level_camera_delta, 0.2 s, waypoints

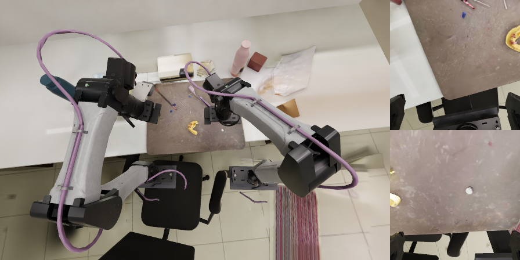R 84 620 198, 1 100 -2, 100 -1 -1, 89. L -204 520 200, 4 98 18, 97 0 -24, 89. Camera 748, -4 97 25, 100 4 0

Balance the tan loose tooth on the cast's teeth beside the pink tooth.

done
